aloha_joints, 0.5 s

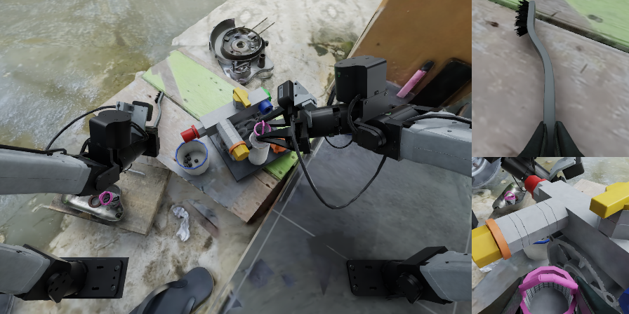R joints 26 92 50 2 -54 -33, 286 -60 291, 6 92 -38, 100 -7 -1, 35. L joints -22 100 28 33 -9 -7, 366 231 151, 77 -14 -62, -18 -98 -1, 7. Camera 54 0 692, 39 0 -92, 0 -100 0
[-0.382, 1.747, 0.484, 0.581, -0.162, -0.121, 0.07, 0.451, 1.597, 0.869, 0.038, -0.937, -0.570, 0.35]

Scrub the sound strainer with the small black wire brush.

[-0.381, 1.763, 0.481, 0.621, -0.160, -0.122, 0.00, 0.458, 1.633, 0.847, 0.074, -0.932, -0.564, 0.00]
